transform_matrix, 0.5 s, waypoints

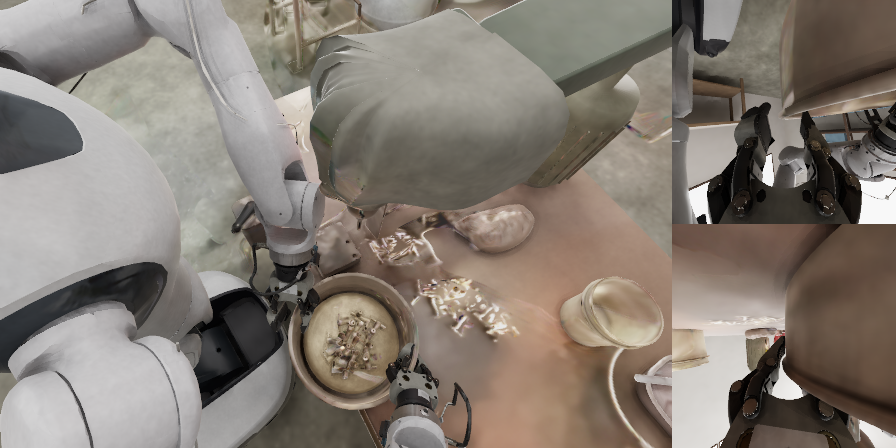R 326 -371 64, 53 48 -70, -60 80 9, 7. L 173 -201 93, -40 -51 -76, 69 -72 12, 35. Camera 175 -337 771, 25 35 -90, 82 -58 0
right matrix: -0.598 -0.598 0.533 0.326 -0.370 0.796 0.478 -0.371 -0.711 0.089 -0.698 0.064; gripper: 0.007
left matrix: 0.607 0.686 -0.402 0.173 0.477 -0.719 -0.506 -0.201 -0.636 0.115 -0.763 0.093; gripper: 0.035

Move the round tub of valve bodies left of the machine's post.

right matrix: -0.602 -0.607 0.520 0.326 -0.375 0.789 0.487 -0.371 -0.705 0.098 -0.702 0.064; gripper: 0.000
left matrix: 0.606 0.684 -0.407 0.171 0.478 -0.722 -0.501 -0.200 -0.636 0.109 -0.764 0.057; gripper: 0.030
